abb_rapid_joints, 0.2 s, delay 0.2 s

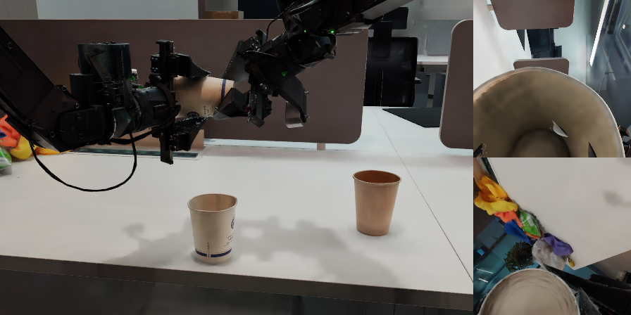R joints 35 101 86 -19 -23 117, 389 52 225, 38 76 -52, -78 -3 -62, 56. L joints -31 85 35 52 -4 -84, 389 81 227, 89 -46 2, -5 -6 100, 62. Camera -325 -90 339, 95 16 -27, 16 -99 0
T_ROB_R: MoveAbsJ [34.6,101.2,86.2,-18.7,-23.5,116.7], vmax, fine, tool0;
T_ROB_R: g_MoveTo 55.6;
T_ROB_L: MoveAbsJ [-30.8,84.7,35.4,52.0,-4.3,-83.9], vmax, fine, tool0;
T_ROB_L: g_MoveTo 61.9;

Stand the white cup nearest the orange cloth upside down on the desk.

T_ROB_R: MoveAbsJ [34.5,101.7,86.8,-19.5,-23.0,116.8], vmax, fine, tool0;
T_ROB_R: g_MoveTo 54.0;
T_ROB_L: MoveAbsJ [-30.7,84.4,35.2,52.0,-3.8,-83.9], vmax, fine, tool0;
T_ROB_L: g_MoveTo 87.8;
